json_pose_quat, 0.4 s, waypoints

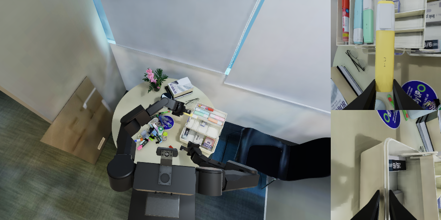R 312 -165 80, 76 25 -60, 65 -26 71, 13. L 498 -98 220, 18 -51 -84, -89 29 -36, 22. Camera -102 0 1388, 46 3 -89, 8 -100 1
{"right": {"position": [0.312, -0.165, 0.080], "rotation": [0.171, 0.679, 0.582, 0.414], "gripper": 0.013}, "left": {"position": [0.498, -0.098, 0.220], "rotation": [0.070, 0.530, -0.800, 0.272], "gripper": 0.022}}

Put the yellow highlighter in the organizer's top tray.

{"right": {"rotation": [0.172, 0.679, 0.581, 0.414], "gripper": 0.014}, "left": {"position": [0.516, -0.177, 0.205], "rotation": [0.058, 0.509, -0.809, 0.287], "gripper": 0.000}}
